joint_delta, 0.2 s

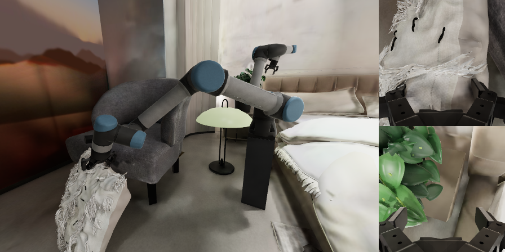R joints -286 -72 62 -91 -69 -38, 32 -949 827, 29 -27 -92, -89 -43 -15, 85. L joints -141 -19 57 -149 -112 51, 663 841 286, 50 -8 -86, -27 -96 -7, 68. Camera -26 1219 664, 45 -86 -24, -88 -47 0

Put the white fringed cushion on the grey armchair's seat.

R500500500500500500501 L500500499500500500459
